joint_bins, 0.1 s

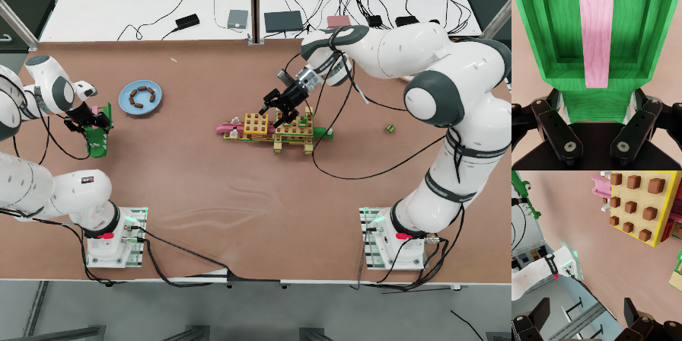R joints 40 18 -7 -121 70 110 -21, 343 -48 200, -47 73 -50, -10 -60 -79, 88. L joints 17 -11 1 -157 2 139 5, 344 633 120, -10 -1 -99, 16 -99 0, 82. Camera -268 -27 1087, 42 2 -91, 0 -100 -2

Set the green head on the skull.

126 127 128 126 135 126 110 255 128 128 128 128 128 128 128 121
